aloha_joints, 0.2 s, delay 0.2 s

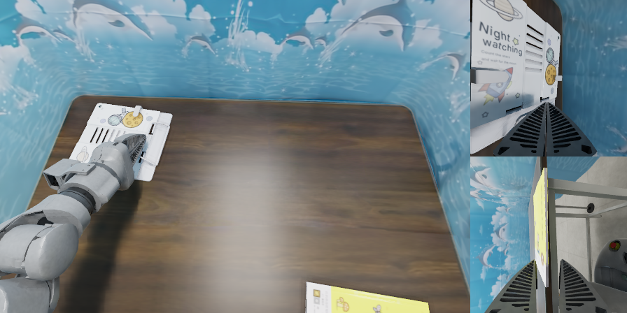R joints -147 3 -3 -99 93 5 53, 114 -244 7, 96 -11 -27, -27 3 -96, 44. L joints 78 -21 -12 -108 -74 20 39, 620 199 50, 83 -4 -56, 56 -2 83, 0. Camera 334 -60 563, 43 2 -90, 4 -100 -1
[1.366, -0.364, -0.210, -1.887, -1.287, 0.355, 0.685, 0.00, -2.564, 0.049, -0.045, -1.721, 1.628, 0.083, 0.920, 0.36]

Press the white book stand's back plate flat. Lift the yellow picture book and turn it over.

[1.386, -0.264, -0.164, -1.819, -1.354, 0.273, 0.638, 0.00, -2.540, 0.047, -0.046, -1.770, 1.624, 0.089, 0.847, 0.37]
